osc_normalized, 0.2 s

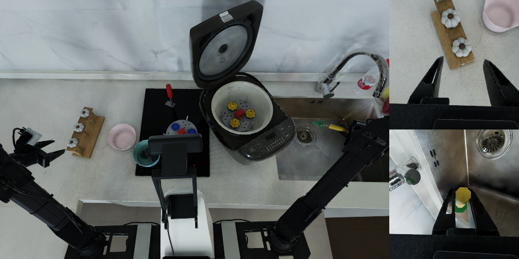R 354 -662 271, 64 6 -77, -76 22 -61, 17. L 287 461 366, 59 -39 -70, -55 -84 0, 55. Camera 20 -43 1116, 39 0 -92, -3 -100 -1

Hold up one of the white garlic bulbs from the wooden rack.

[0.039, 0.062, -0.118, 0.055, 0.007, 0.047, 1.00, 0.000, 0.000, 0.000, 0.000, 0.000, 0.000, -0.09]
